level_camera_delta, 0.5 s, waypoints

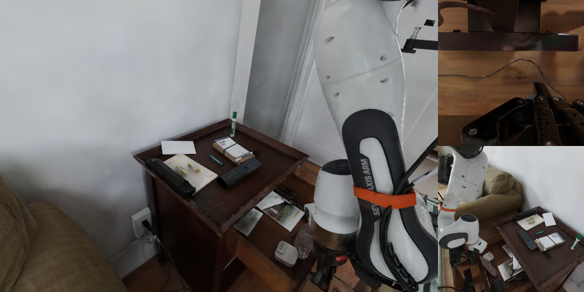R 309 561 260, 16 97 -17, -72 0 -70, 1. Camera 732, 4 53 84, 100 -8 0

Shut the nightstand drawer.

R504496501501498501501
